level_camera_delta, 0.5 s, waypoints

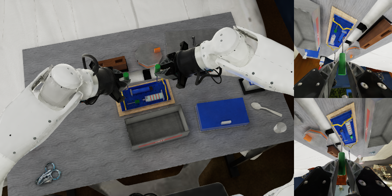R 34 832 418, -73 68 8, -13 -2 -99, 18. L -64 830 390, 56 69 45, -63 0 78, 18. Camera 1143, 0 93 36, 100 0 0

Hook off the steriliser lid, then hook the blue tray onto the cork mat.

R440470540501499502482 L460470550501499500482
